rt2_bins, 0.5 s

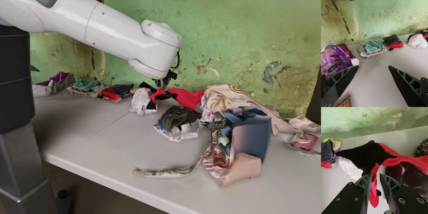R 509 -257 149, 42 16 -90, -1 -98 -17, 18. L 355 411 199, 76 -28 -58, -35 -94 -2, 80. Camera -315 -665 442, 82 41 -39, 45 -89 0

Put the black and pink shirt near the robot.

0 124 129 220 130 123 126 255 128 128 128 128 128 128 0
